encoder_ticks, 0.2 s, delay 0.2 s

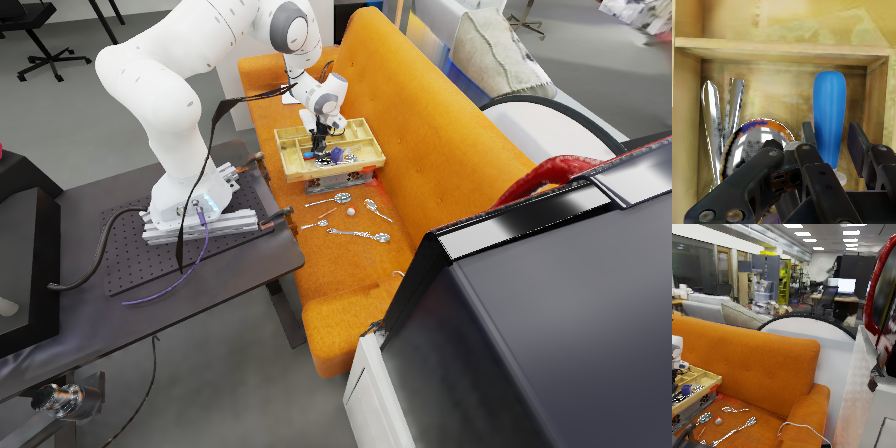R joints 22 69 7 -90 6 143 27, 463 299 152, -34 5 -94, 16 99 0, 28. Camera 78 -663 1038, 27 52 -81, 89 -46 0
2296,2838,2128,1018,2119,3671,2359,28

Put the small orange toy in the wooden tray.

2278,2740,2128,917,2099,3687,2324,29
